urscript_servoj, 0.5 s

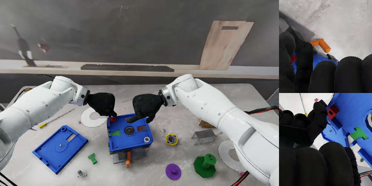R joints -31 -69 23 -51 -125 -36 -74, 495 -2 172, 0 24 -97, 18 -96 -24, 67, tips -23 -108 192, -6 -194 204, 2 -129 114, 45 -151 89, 21 -128 75. L joints 29 -59 -19 -45 118 -40 65, 536 134 121, 2 -8 -100, 20 -98 8, 9, tips -14 152 199, -16 159 187, -16 130 115, -2 131 104, 11 127 97. Camera 86 -10 711, 72 0 -70, 1 -100 1
servoj([-0.5386, -1.1987, 0.4040, -0.8899, -2.1862, -0.6354, -1.2995]) # right
rq_move(81) # right
set_thumb([-0.023, -0.108, 0.192]) # right
set_index([-0.006, -0.194, 0.204]) # right
set_middle([0.002, -0.129, 0.114]) # right
set_ring([0.045, -0.151, 0.089]) # right
set_little([0.021, -0.128, 0.075]) # right
servoj([0.5045, -1.0344, -0.3311, -0.7845, 2.0525, -0.6914, 1.1342]) # left
rq_move(232) # left
set_thumb([-0.014, 0.152, 0.199]) # left
set_index([-0.016, 0.159, 0.187]) # left
set_middle([-0.016, 0.130, 0.115]) # left
set_ring([-0.002, 0.131, 0.104]) # left
set_little([0.011, 0.127, 0.097]) # left

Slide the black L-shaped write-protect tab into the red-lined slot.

rq_move(77) # right
set_thumb([-0.022, -0.108, 0.192]) # right
set_index([-0.005, -0.193, 0.203]) # right
servoj([0.5018, -1.0593, -0.3369, -0.7766, 2.0465, -0.6989, 1.1140]) # left
rq_move(255) # left
set_thumb([-0.015, 0.152, 0.199]) # left
set_index([-0.017, 0.159, 0.187]) # left
